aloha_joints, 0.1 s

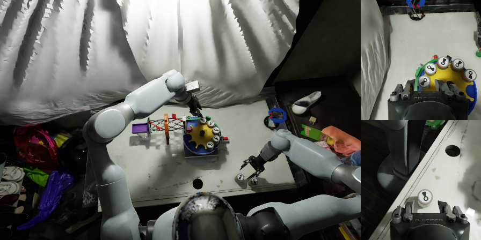R joints -117 -17 48 106 23 23 -60, 260 -312 83, -25 43 -87, 86 52 1, 53. L joints -49 -78 100 -68 -83 26 51, 553 -101 263, 0 -48 -88, -100 1 0, 45. Camera 14 46 1230, 46 -3 -89, -8 -100 0
[-0.847, -1.365, 1.745, -1.192, -1.448, 0.449, 0.886, 0.45, -2.041, -0.304, 0.831, 1.851, 0.400, 0.393, -1.052, 0.52]

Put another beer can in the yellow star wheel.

[-0.847, -1.365, 1.745, -1.192, -1.448, 0.449, 0.886, 0.44, -2.092, -0.329, 0.838, 1.858, 0.384, 0.384, -1.002, 0.52]
